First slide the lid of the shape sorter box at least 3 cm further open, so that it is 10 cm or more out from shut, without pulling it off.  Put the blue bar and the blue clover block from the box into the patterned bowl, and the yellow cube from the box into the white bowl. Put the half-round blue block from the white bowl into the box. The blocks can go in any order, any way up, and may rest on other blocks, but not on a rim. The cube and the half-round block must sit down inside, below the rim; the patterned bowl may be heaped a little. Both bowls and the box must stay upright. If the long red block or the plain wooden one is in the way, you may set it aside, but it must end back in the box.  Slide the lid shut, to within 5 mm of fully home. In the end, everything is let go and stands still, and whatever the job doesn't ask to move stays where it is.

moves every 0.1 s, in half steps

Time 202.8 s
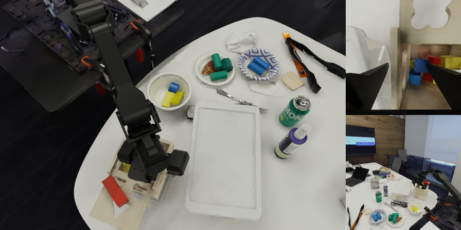C561 R493686302520595476408526528086

R516516502
R516508500498500498500
R522498501
R526498503496500498500
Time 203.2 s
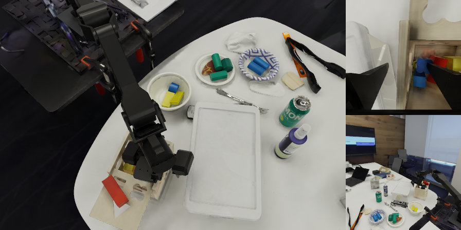C561 R496687302520594474408527527086

R524500507
R512494506500498498500
R504486506
R489486522512500498500
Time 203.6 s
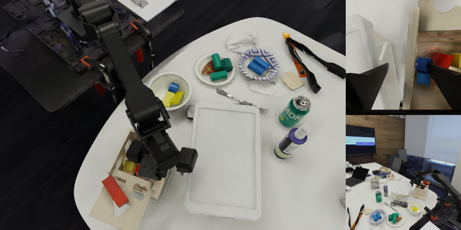C561 R497686304521595475408527527086

R481488539522502501500
R489488526516500498500
R498492508
R504494498
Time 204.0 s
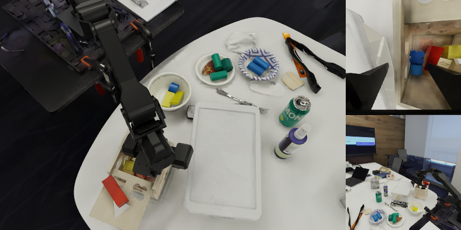C561 R495685308521596483408525530086

R504496498
R504496500
R504496500
hold
